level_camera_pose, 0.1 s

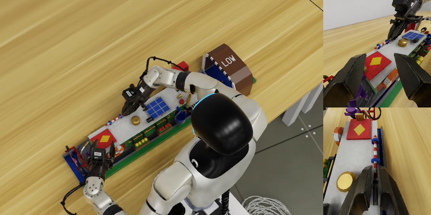R -120 1436 743, -62 65 -44, -58 0 82, 8. L -178 1402 618, 12 19 97, 99 1 -12, 45. Camera 1554, 0 88 47, 100 0 0
R470859436438565456442500582008 L456850405512519597599501488045

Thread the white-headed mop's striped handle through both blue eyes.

R470859435438565456442500582020
